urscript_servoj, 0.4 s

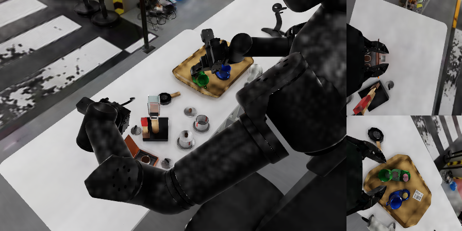R joints -18 -35 37 -99 -95 12 -80, 452 -262 104, 36 -30 -88, -63 -78 1, 80. L joints -44 46 -50 -79 112 49 58, 491 301 111, 25 5 -97, 20 -98 0, 38. Camera 5 535 918, 38 -48 -79, -78 -62 0
servoj([-0.3139, -0.6055, 0.6469, -1.7312, -1.6495, 0.2178, -1.4016]) # right
rq_move(43) # right
servoj([-0.7655, 0.7957, -0.8696, -1.3703, 1.9615, 0.8484, 1.0069]) # left
rq_move(156) # left

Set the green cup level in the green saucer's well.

servoj([-0.2502, -0.6487, 0.8214, -1.6948, -1.2513, 0.1253, -1.2008]) # right
rq_move(39) # right
rq_move(154) # left
